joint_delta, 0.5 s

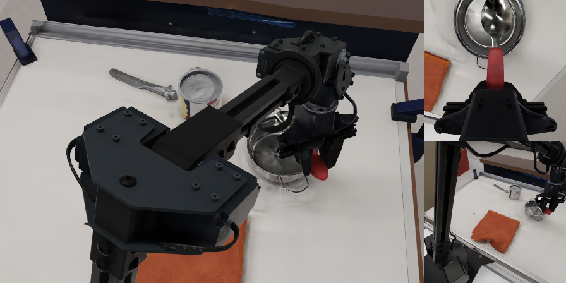R joints -26 23 -1 -8 73 -52, 312 -181 91, -15 -11 -98, 46 -89 3, 22. Camera -21 -105 596, 56 9 -83, 15 -99 0

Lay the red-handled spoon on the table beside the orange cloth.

R470445591537438460478
